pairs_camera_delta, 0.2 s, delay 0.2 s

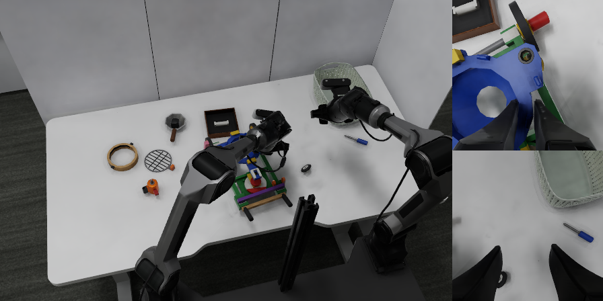R 303 -100 1357, -4 8 100, 100 -7 4, 46. L 98 -3 1400, -15 26 95, 98 17 11, 14. Camera 1231, 0 -58 -81

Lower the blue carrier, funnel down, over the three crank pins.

R: position x=+0 y=+0 z=+0 rotation rx=+0.0 ry=+0.0 rz=-0.1 grip=+1 | L: position x=-2 y=-3 z=+1 rotation rx=+0.5 ry=+0.1 rz=-0.2 grip=-14
